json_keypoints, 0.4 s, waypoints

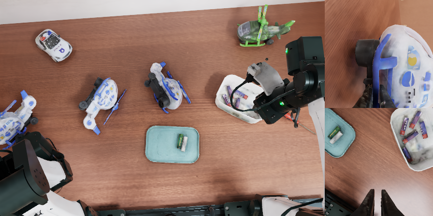R 260 -223 252, 15 21 -97, 53 -84 -10, 6. L 269 482 52, 49 78 -38, 28 28 92, 5. Camera 54 33 900, 32 -2 -95, -6 -100 0
{"right": {"points": [242.4, -248.0, 368.6, 253.0, -212.4, 253.7, 266.7, -234.3, 251.1]}, "left": {"points": [210.6, 387.4, 98.2, 272.3, 485.1, 63.6, 265.4, 478.1, 40.5]}}

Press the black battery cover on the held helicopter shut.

{"right": {"points": [242.5, -247.7, 368.6, 253.1, -212.4, 253.7, 266.7, -234.1, 251.1]}, "left": {"points": [206.8, 383.3, 91.6, 270.3, 482.6, 61.5, 258.8, 470.8, 24.9]}}
